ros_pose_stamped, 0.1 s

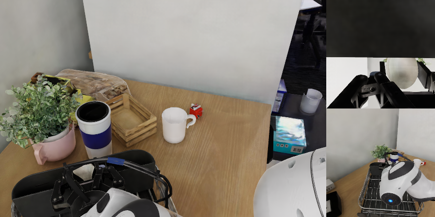R 757 82 173, 54 -82 -17, 83 55 -1, 50. Camera 477 502 736, 19 -74 -64, -97 -25 0
pose: {position: {x: 0.7566, y: 0.0817, z: 0.1728}, orientation: {x: 0.360, y: 0.677, z: -0.306, w: 0.565}}
gripper: {position: 0.0505}

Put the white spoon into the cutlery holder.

pose: {position: {x: 0.7537, y: 0.0841, z: 0.1713}, orientation: {x: 0.368, y: 0.685, z: -0.302, w: 0.551}}
gripper: {position: 0.0640}
